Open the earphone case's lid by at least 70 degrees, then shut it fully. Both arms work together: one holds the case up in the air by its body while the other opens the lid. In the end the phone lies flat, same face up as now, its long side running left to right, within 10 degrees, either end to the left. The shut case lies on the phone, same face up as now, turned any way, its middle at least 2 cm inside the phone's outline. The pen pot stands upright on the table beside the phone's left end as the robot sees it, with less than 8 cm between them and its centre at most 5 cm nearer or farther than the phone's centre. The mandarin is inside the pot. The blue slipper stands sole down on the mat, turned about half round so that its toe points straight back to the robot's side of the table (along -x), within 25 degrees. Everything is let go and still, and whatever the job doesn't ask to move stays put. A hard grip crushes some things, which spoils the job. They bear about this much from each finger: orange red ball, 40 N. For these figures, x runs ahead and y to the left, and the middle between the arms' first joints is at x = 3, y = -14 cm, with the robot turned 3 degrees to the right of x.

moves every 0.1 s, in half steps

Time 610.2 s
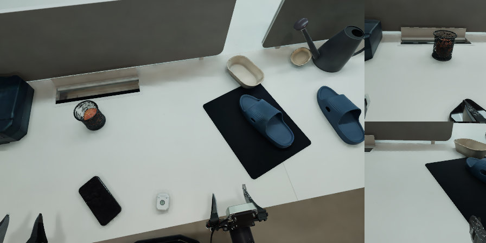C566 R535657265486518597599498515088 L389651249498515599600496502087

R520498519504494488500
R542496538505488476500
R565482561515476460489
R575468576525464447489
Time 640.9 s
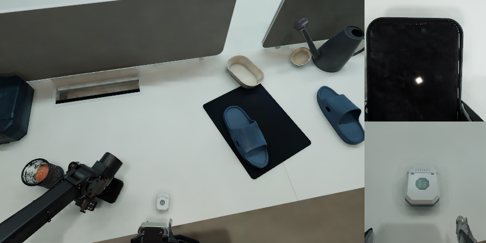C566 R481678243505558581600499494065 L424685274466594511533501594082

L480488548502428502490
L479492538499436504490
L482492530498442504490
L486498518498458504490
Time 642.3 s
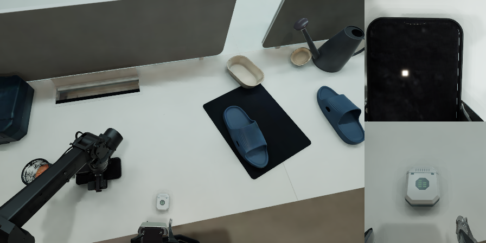C566 R481678243505558581600499494065 L421688285464593494485501599082

L498496498
L498498498
hold
hold
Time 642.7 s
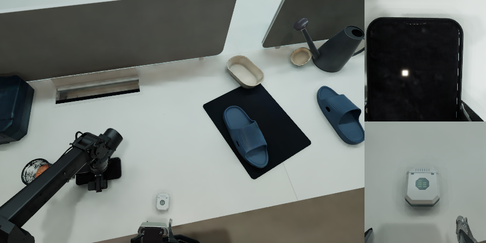C566 R481678243505558581600499494065 L421688284464593493484501599082

hold
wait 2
L498498500500500502514
L498498500500500502506
L498498500500500502505
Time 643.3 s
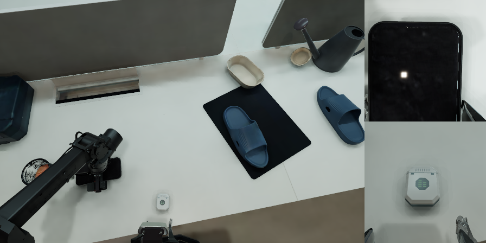C566 R481678243505558581600499494065 L420688284463592493485501599086

hold
hold
hold
R504510517 L508492503
R508522535 L509484505
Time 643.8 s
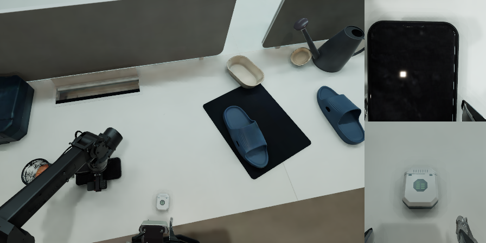C566 R482680245506558581600498494065 L421686285463593494484500599086

R504528545 L514478504
R498528546500500502500 L514476502
R495526540 L513464492507508493500
R494526533 L512454483518518486500
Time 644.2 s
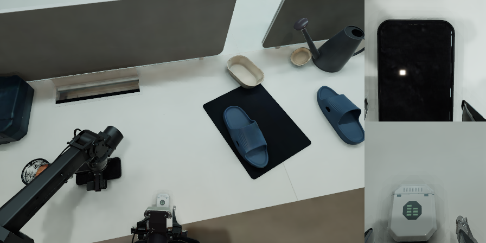C566 R484685254508558581600498492065 L422681284464593497487498599086

R493520525 L516440484533528476490
R492518517 L520436488544536471490
R493510509 L519446492542534473490
R494506501 L520454499537532477494
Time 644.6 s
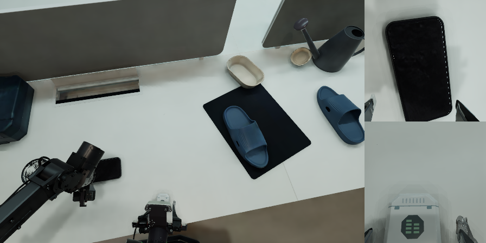C566 R484687257507558581600498493065 L423669279480595524503476597074

R494502497 L516468500527524481495
R494504497 L516474502520520486500
R494504497 L512488504511512491500
R494502497 L509494507507506495500
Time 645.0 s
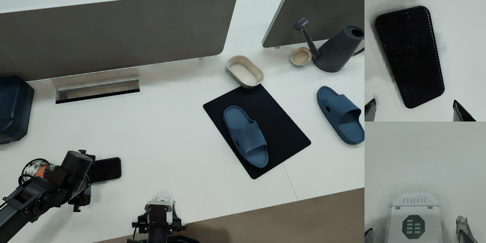C566 R484687257507558581600498493065 L425666278489593535510466594070

R496502498 L507498507
L505498505
L505498505
L505498505
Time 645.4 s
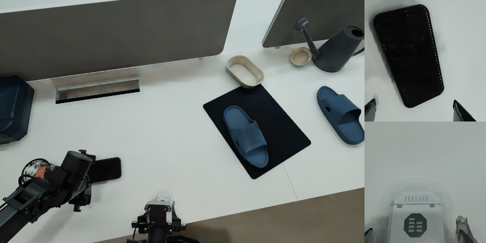C566 R483687257506559581600499493065 L425666278490593536510465593070

L505498505
hold
hold
hold
hold
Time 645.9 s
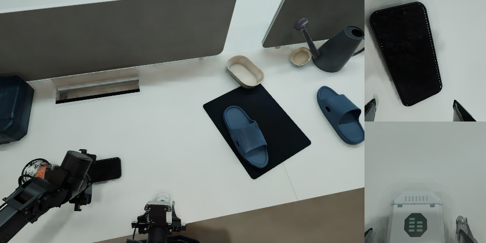C566 R483688257506559581600499493065 L425665279491593536511465593070

R500500500502500500460
R500500500502500500460
R500500502500500500460
R502500502500500498460
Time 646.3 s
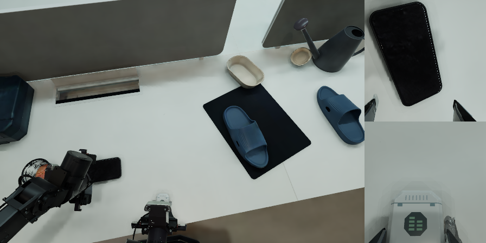C566 R483688257506559581600499494044 L425665279491593536511465593070

R502500502500500500460
R500500500500500500460
R500472500 L503496492509508495500
R500444502 L504492484518516488500
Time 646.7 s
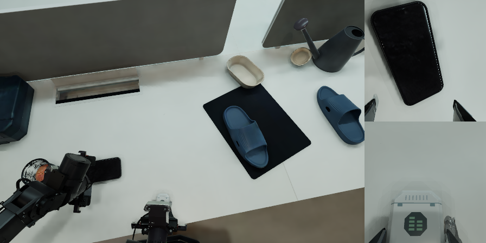C566 R483685257506559581600499494044 L425665277494592539513462592070

R474418515499476504490 L511484477531526480492
R454412526497454508490 L515480476541532475492
R433420534496436512490 L519474474546536474490
R421432532496428512490 L521470476550538472494
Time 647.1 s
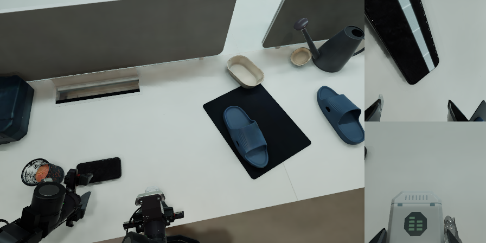C566 R475670262480560577598506521044 L427663270517579559522439576059

R414442529496424512490 L521470475552540470492
R410440527498424512490 L521468475552542470494
R407442514498434514490 L525464475552542470492
R409450502500444514490 L528462473552542470494
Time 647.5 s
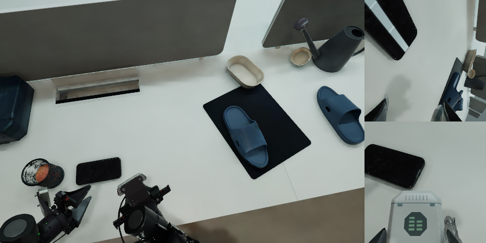C566 R460661267447560560580514558044 L429660263546553571523415548049

R425472488499460510490 L532462474552542470492
R441480484501476508490 L535462476552542470495
R465484491501488506490 L545468498543532475495
R478484495501494506490 L550474517535524482500
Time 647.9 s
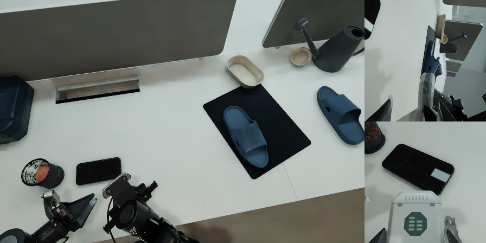C566 R452659265438560551572516568044 L435658261567526569516404521041

R488486500501496504490 L545478526522512489500
R490488501 L535484527513506494500
R490488499 L520486521506502497500
R490490499 L507492511
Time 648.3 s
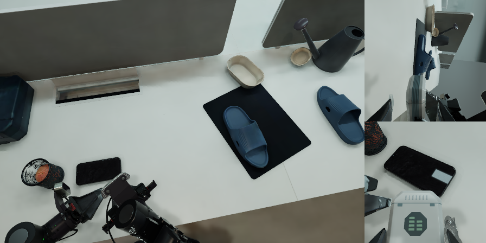C566 R452659265438559551571516568044 L441656264571520567514402514040

R494492499 L501494504
R496494499 L501496504
R496494501 L501496504
R496494501 L502496502
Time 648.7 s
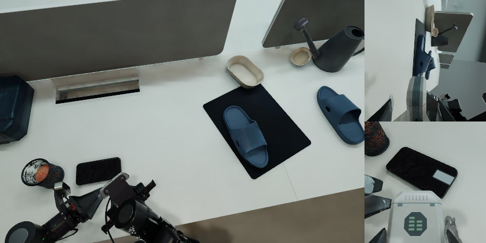C566 R451658265437559550571517569044 L441656264571520567514402514040

L500496502
hold
hold
hold
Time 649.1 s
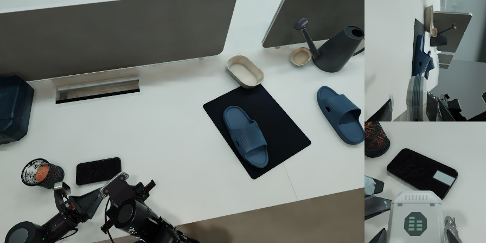C566 R451658265437558551570517569044 L441656264571519567513402514040

L507502509
L512502514
L512502516
L510500513
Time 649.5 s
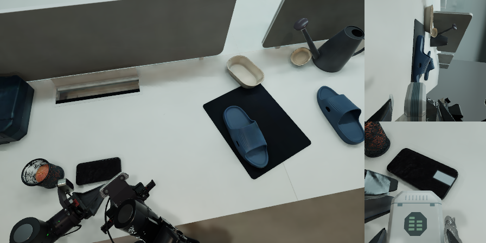C566 R451658265437558550570517569044 L443656267571519567513402514040

L509502511
L509502509
L511502509
L509502509
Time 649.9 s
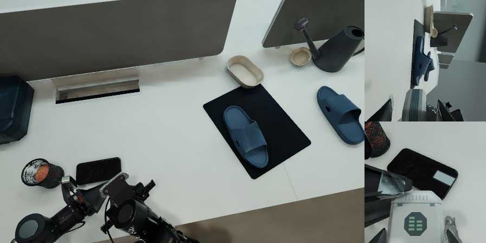C566 R451658265436558550570517569044 L445657269571519567513402514040

L503500504
L500500502
L500500500500498498460
L500500500500498498460
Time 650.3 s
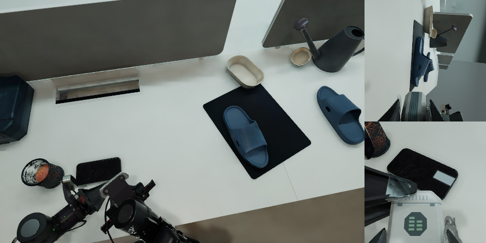C566 R451658265436558551570517569044 L445657269571519568513402514023

L500500500500500500475
L500500500500500500480
L500500498500500500480
L500500498500500500480
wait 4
L500498500509504509490
L500498502518506518490
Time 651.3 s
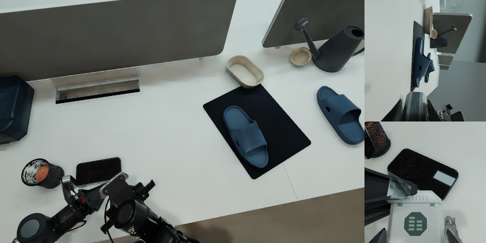C566 R451658265436558550570517569044 L445657269571519568515402511020

L499494504532510532490
L499494504543512542490
L499492504548514549490
L502490502552514551490
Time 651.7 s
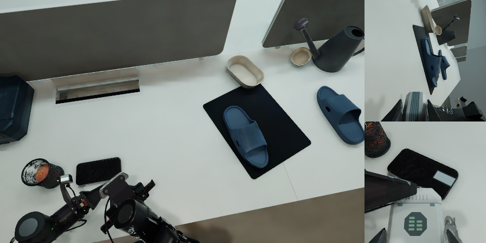C566 R451658265436558550570517569044 L445655270571519568539409485021

L502490502552514551490
L502490502552514551490
L504490501552514551490
L504490501552514551490
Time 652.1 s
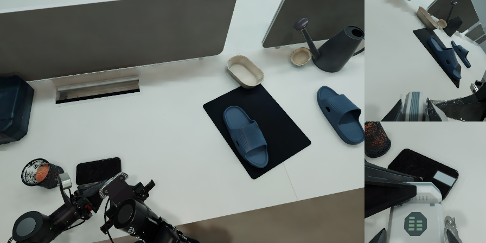C566 R451658265436558550570517569044 L445654271570519569561434456021

L504490501552514551490
L506492499552514551490
L506492499545514544490
L504494499539512539490
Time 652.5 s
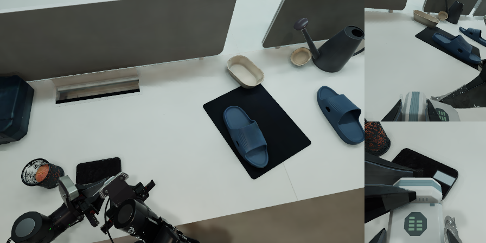C566 R451658265436558550570517569044 L445652271570519569571470436021

L504494499530510530490
L504496499523508523490
L502498498513504512490
L502500498505502505490
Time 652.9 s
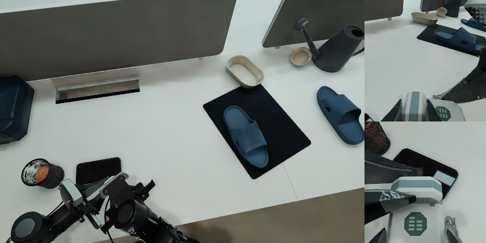C566 R451658265436558551570517569044 L446651270570519569571486431021

hold
hold
L500500500491500491490
L500502502480496481490
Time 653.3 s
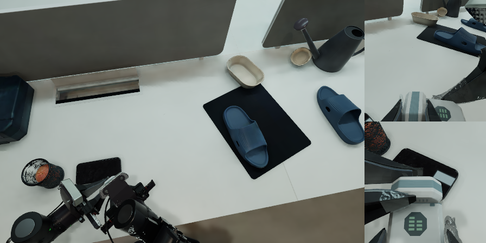C566 R451658265436558550570517569044 L445652270570519569571483432021

L498504502466494467490
L498506502457490456490
L498508500450490451490
L498508502448488449490
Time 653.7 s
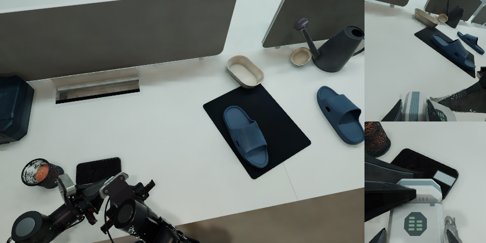C566 R451658265436558550570517569044 L445653271570519568567448446021

L500510500446488447490
L500510500446488447490
L500510498446488447490
L500508498446488447490
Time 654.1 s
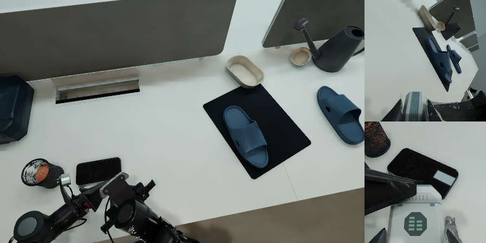C566 R451658265436558550570517569044 L445655270571519568548416474021

L502508496446488447490
L502508496448488449490
L502506496453490454490
L504506497459490458490
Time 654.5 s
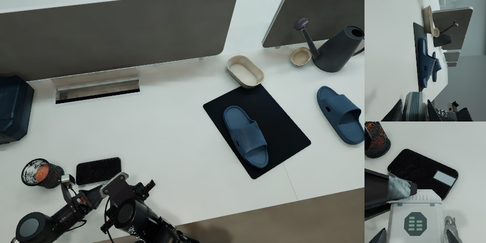C566 R451657265436558550570517569044 L445656270571519568521402506021

L504504497470494470490
L502504496477496477490
L502502498487498488490
L502500500491498491490
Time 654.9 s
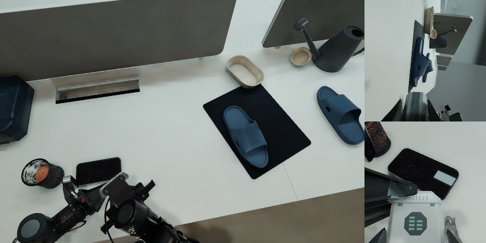C566 R451658265436558550570517569044 L445657269571519568511402516020

L502498500495500495490
L502498500497500496490
hold
L502498500497500496520
L502498500497500496520
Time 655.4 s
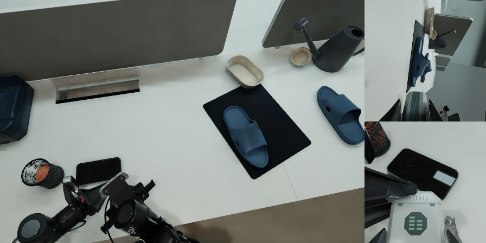C566 R451658265437558551571517569044 L445657269571519568508402519030

L502498500500500498516
R499502496
R499502496
R499500496
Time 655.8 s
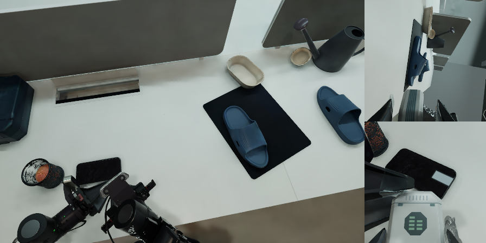C566 R451658265437558551571516569044 L446657269571518568507402519039

hold
L482498484
L464494465
L442488450504498515500
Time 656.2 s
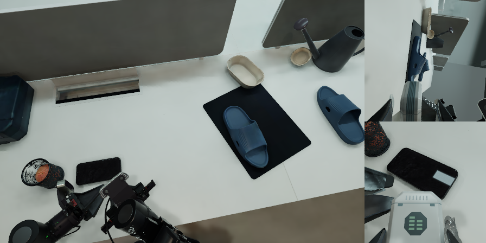C566 R451658265437559550570517569044 L441655265570518569508402517039

L427486442508494529500
R478512517506502501490 L420492447514490546506
R456524533510504499490 L421502452515488556506
R433534548517508496490 L423508458514486560507
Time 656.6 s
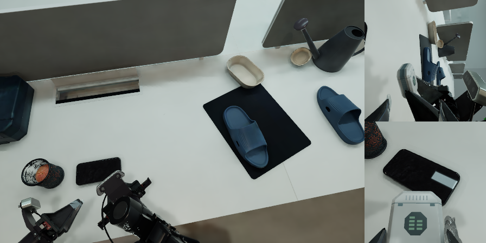C566 R446662268438558553571514569044 L426649256560525576533406505046

R422532557521508497490 L422506460515484558500
R424530557521508497490 L432504467513486552500
R432530556518508498490 L441502472512488546500
R442528547516508498490 L456502478508492533500
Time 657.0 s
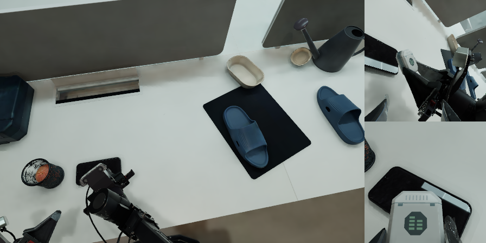C566 R432670278442554561574505567044 L414648250544531584559419499049

R449528540514506498490 L468500484505494525500
R458526531512506498490 L485502492500498514500
R466524528510504499490 L494502497499500506500
R477526519508504499490
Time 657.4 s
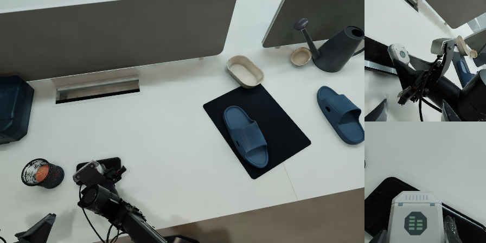C566 R424677283444551565576500565044 L411648249540533585565424498049

R484526516
R488524513
R489520511
R493516507
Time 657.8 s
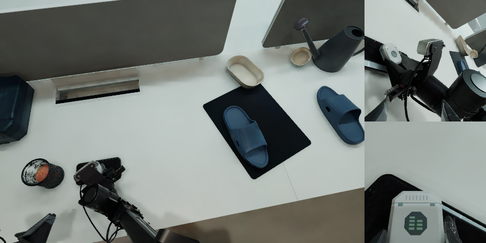C566 R422682285444551566576499565044 L411648248540533585566424498049

R497512506
R499506506
R499502504
R499500504
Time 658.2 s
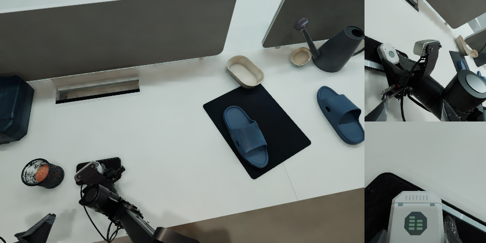C566 R422683285444550566576500565044 L411648248540533585565424498049

hold
R501500504
R501498504
hold
hold
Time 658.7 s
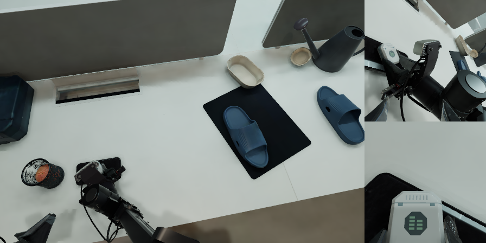C566 R422683285445550567576499564044 L411648248540533585565424498049

hold
hold
hold
R500500500500500500522
R500500500500500500522
